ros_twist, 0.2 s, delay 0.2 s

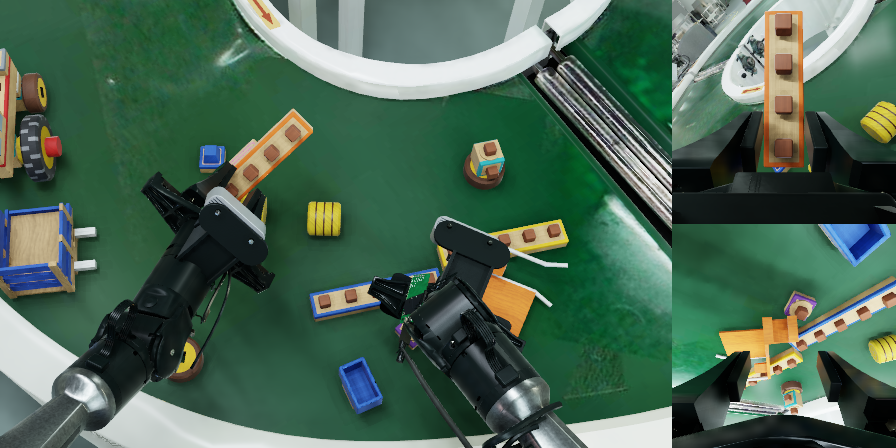R 363 -28 89, 39 -1 -92, 22 97 8, 64. L 440 213 163, 94 -15 -31, -30 -76 -57, 30. Camera 10 22 1019, 42 9 -90, 20 -98 0

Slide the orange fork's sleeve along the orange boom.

right_twist: {linear: {x: 0.023, y: -0.007, z: -0.056}, angular: {x: -0.14, y: 0.19, z: -0.05}}
right_gripper: {position: 0.064}
left_twist: {linear: {x: 0.000, y: 0.000, z: 0.000}, angular: {x: 0.00, y: 0.00, z: 0.00}}
left_gripper: {position: 0.000}
